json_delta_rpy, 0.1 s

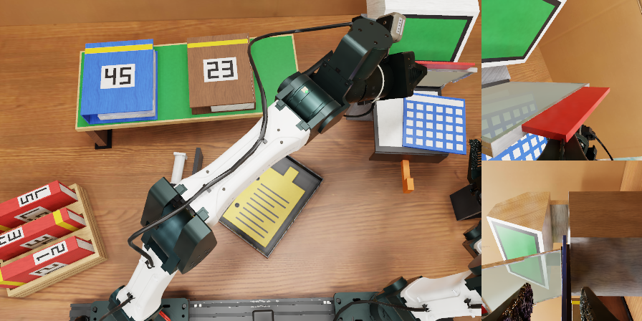R 297 -434 190, 98 18 1, 1 -2 -100, 33. L 370 -270 336, 31 -89 -34, -38 -45 81, 0. Camera 16 22 931, 34 1 -94, -3 -100 -2

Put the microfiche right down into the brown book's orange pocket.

{"right": {"position": {"x": 0.2, "y": -0.6, "z": 0.5}, "rotation": {"roll": 0.1, "pitch": -0.1, "yaw": -0.2}, "grip": 0.35}}
